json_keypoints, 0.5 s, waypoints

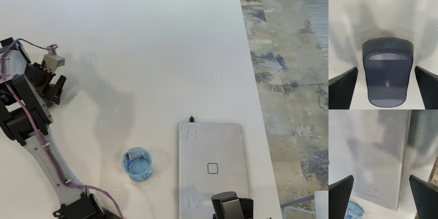R 173 -90 43, 41 0 -91, -84 -38 -38, 87. L 269 624 22, 28 -2 -96, -2 -100 2, 87. Camera 41 16 807, 42 22 -88, 46 -89 0
{"right": {"points": [123.3, -90.2, 152.0, 217.9, -70.1, 63.2, 127.8, -110.3, 22.3]}, "left": {"points": [235.5, 626.4, 136.8, 268.1, 570.3, 22.5, 269.9, 677.3, 20.6]}}

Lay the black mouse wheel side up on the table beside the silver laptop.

{"right": {"points": [122.7, -90.3, 151.7, 217.1, -69.2, 63.0, 127.8, -109.5, 22.0]}, "left": {"points": [239.1, 624.5, 124.7, 272.4, 588.3, 10.2, 274.0, 655.7, 9.2]}}
